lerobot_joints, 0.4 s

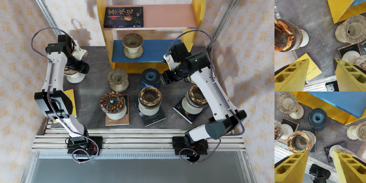R joints 26 82 97 -82 1 0, 272 -174 282, 35 16 -92, 43 -90 0, 56. L joints 10 99 102 -76 8 24, 370 323 227, 30 -9 -95, -31 -95 -1, 55. Camera -177 -13 949, 48 1 -87, 0 -100 -1
{"right_j1.pos": 25.7, "right_j2.pos": 82.3, "right_j3.pos": 97.4, "right_j4.pos": -81.9, "right_j5.pos": 1.1, "right_j6.pos": 0.2, "right_grip.pos": 60, "left_j1.pos": 9.7, "left_j2.pos": 98.6, "left_j3.pos": 102.1, "left_j4.pos": -76.4, "left_j5.pos": 7.6, "left_j6.pos": 24.0, "left_grip.pos": 59}

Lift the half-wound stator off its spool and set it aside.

{"right_j1.pos": 25.7, "right_j2.pos": 82.3, "right_j3.pos": 97.4, "right_j4.pos": -81.9, "right_j5.pos": 1.1, "right_j6.pos": 0.2, "right_grip.pos": 60, "left_j1.pos": 16.4, "left_j2.pos": 111.3, "left_j3.pos": 117.0, "left_j4.pos": -79.8, "left_j5.pos": 10.3, "left_j6.pos": 31.8, "left_grip.pos": 59}
